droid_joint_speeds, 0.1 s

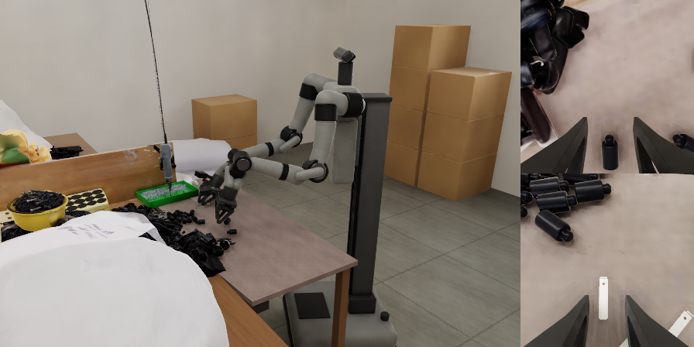R joints -13 -3 -23 -74 -3 39 -13, 632 24 22, 59 40 -71, 56 -83 0, 29. L joints -6 12 11 -104 18 86 5, 548 299 71, 38 5 -92, 13 -99 0, 37. Torso joints 645. Base. Camera 475 1868 822, -5 -94 -34, -100 5 0

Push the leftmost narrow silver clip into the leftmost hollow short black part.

[0.00, 0.00, 0.00, 0.00, 0.00, 0.00, 0.00, 0.68, 0.25, -0.04, 0.05, -0.30, 0.03, 0.06, 0.05, 0.59, 0.000, 0.000, 0.000, 0.00]
